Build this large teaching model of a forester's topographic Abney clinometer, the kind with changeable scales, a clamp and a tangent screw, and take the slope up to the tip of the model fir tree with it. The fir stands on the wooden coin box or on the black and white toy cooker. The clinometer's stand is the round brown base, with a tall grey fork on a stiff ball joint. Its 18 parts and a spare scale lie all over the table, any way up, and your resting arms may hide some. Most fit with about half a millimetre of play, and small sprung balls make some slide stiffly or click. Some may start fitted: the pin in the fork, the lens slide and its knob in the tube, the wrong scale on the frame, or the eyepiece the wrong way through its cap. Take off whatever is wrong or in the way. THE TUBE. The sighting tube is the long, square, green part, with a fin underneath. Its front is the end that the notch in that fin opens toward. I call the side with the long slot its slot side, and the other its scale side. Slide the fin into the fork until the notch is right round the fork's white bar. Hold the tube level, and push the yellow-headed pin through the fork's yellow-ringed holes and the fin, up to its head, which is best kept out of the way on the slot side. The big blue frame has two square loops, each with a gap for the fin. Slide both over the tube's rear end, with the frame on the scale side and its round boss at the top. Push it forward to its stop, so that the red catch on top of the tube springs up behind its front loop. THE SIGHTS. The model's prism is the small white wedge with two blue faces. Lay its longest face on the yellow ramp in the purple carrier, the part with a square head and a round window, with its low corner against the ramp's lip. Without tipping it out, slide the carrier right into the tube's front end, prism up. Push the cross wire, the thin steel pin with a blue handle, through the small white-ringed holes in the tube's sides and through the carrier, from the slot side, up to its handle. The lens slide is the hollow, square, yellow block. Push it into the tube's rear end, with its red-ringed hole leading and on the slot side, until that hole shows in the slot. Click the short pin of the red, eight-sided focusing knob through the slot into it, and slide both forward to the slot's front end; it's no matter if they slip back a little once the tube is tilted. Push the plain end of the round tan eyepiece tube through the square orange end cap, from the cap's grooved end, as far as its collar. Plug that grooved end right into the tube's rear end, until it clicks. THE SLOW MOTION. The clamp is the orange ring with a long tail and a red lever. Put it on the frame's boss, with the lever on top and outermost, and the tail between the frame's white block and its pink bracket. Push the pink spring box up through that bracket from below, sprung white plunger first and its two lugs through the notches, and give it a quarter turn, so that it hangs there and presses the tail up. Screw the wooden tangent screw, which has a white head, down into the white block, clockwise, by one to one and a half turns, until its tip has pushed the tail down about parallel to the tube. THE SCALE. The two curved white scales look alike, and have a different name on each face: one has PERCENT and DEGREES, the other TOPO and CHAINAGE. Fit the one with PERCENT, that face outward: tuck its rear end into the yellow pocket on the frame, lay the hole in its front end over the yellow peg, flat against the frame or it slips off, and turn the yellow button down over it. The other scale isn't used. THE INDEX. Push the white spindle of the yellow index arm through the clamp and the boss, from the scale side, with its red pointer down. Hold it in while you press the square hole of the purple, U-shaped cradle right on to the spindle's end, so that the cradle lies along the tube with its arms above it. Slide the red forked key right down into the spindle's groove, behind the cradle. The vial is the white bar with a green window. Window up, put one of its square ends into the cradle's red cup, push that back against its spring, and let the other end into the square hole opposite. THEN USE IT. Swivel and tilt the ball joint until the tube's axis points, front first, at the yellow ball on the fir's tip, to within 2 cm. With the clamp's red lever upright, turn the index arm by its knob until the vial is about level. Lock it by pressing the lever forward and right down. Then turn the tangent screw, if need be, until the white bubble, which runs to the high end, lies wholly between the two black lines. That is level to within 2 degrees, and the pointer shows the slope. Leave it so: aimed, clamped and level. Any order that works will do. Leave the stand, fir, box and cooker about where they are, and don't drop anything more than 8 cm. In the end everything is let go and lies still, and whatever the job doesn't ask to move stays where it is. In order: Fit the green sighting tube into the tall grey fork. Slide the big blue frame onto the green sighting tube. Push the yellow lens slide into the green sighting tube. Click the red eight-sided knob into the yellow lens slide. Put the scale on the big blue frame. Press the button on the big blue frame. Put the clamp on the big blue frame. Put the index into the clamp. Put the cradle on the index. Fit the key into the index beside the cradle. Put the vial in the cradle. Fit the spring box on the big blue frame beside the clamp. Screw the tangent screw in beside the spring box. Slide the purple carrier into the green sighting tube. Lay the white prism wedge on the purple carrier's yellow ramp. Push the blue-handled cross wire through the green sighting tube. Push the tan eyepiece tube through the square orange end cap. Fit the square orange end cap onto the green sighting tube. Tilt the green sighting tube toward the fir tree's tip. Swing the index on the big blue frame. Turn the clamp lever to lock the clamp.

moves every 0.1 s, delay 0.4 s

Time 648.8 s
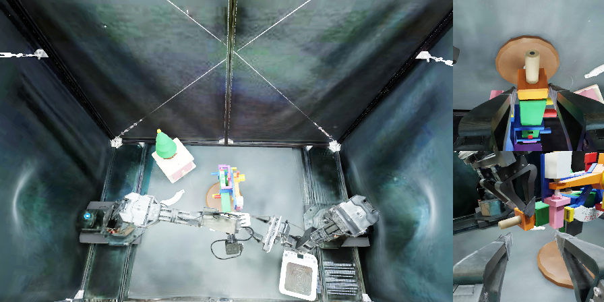C564 R527764301409491540539509592048 L507766307496596528401500485036

L501502507
L501502506
L501502506
L500502506
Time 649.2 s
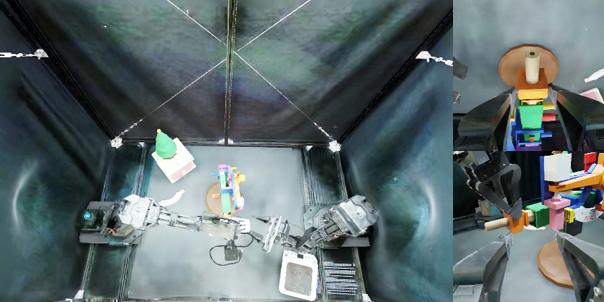C564 R527764301409491540539509592048 L507766301498596527401501489036

L500502504
L500502503
hold
hold
hold
